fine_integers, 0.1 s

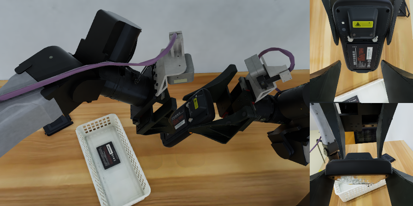R 190 -36 290, 3 97 23, 100 -1 -8, 75. L 192 9 280, -3 -85 -53, -100 0 6, 65. Camera -64 74 723, 54 -7 -84, -7 -100 3
18954,-3638,29033,-10917,-9726,-12646,7481,19207,917,28012,16191,-15693,8301,6549

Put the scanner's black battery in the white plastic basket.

18939,-3633,29047,-10913,-9726,-12632,3386,19034,300,27724,16062,-15699,8304,6464
